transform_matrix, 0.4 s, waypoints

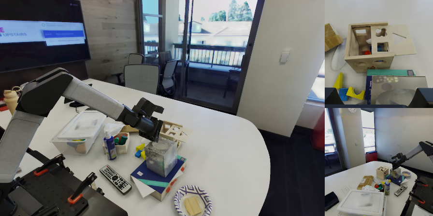R 501 -198 183, 73 -7 -68, -9 -100 0, 38. Camera -14 -529 654, 79 43 -44, 48 -88 0
matrix: 0.676 -0.092 0.731 0.501 -0.064 -0.996 -0.066 -0.198 0.734 -0.003 -0.679 0.183; gripper: 0.038

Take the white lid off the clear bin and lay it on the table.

matrix: 0.642 0.166 0.748 0.523 0.111 -0.986 0.123 -0.035 0.758 0.004 -0.652 0.231; gripper: 0.039
